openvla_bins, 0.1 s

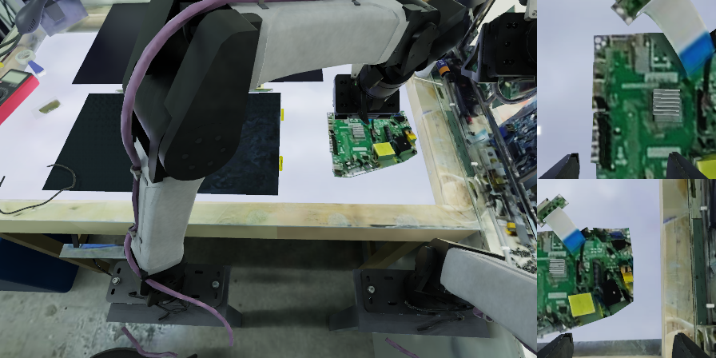R 302 -153 394, 5 -9 99, 100 2 -5, 45. L 161 -130 546, 3 8 100, 100 0 -3, 40. Camera 549, -4 -49 -87

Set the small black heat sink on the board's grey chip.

128 128 128 128 128 128 128 128 128 128 128 128 128 116
